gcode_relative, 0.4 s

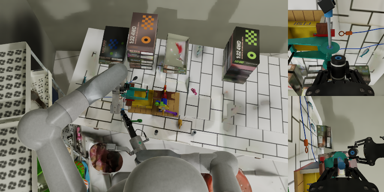R 430 146 121, 89 45 5, -1 -8 100, 14. L 542 156 169, 21 -2 -98, 8 100 0, 28. Camera 68 54 1236, 38 -1 -93, 2 -100 2

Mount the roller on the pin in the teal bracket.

T1 G91 G1 X0.0 Y0.0 Z0.0 A0.0 B0.0 C0.0 S1.7
T2 G91 G1 X1.4 Y-0.3 Z-6.1 A0.0 B0.0 C0.0 S15.5
